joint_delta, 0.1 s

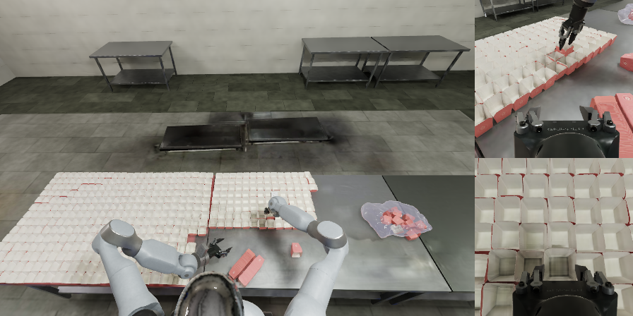R joints 16 56 -84 68 132 -33 34, 653 -245 65, 35 0 -94, 0 -100 0, 51. L joints 153 47 -61 -120 -85 -20 -32, 423 32 125, 58 -57 -57, -70 -71 0, 68. Camera -47 -65 1322, 70 3 -72, 2 -100 -2

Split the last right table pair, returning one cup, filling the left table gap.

R546483493539535485526497 L500500500500500500500501
